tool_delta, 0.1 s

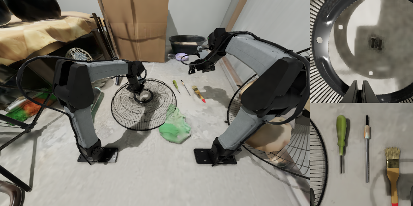R 273 324 522, -11 86 51, 98 0 20, 98. L -127 461 450, 5 99 16, 94 2 -35, 6. Camera 548, -1 78 62, 100 1 0

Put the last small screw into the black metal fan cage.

R500500500500500500501 L524514488498505500495
